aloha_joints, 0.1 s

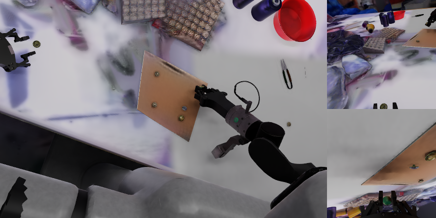R joints 16 55 -62 -112 -111 -25 20, 348 -103 42, 47 46 -75, -50 84 20, 16. L joints 5 79 64 -76 -46 -54 -11, 284 373 45, 66 -63 -41, -74 -65 -20, 31. Camera 77 242 867, 20 -28 -94, 27 -90 33
[0.091, 1.373, 1.117, -1.324, -0.795, -0.946, -0.193, 0.44, 0.286, 0.955, -1.075, -1.957, -1.943, -0.442, 0.348, 0.22]

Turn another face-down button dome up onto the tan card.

[0.095, 1.367, 1.128, -1.316, -0.931, -0.931, -0.283, 0.45, 0.318, 0.932, -1.108, -1.965, -2.020, -0.488, 0.371, 0.12]
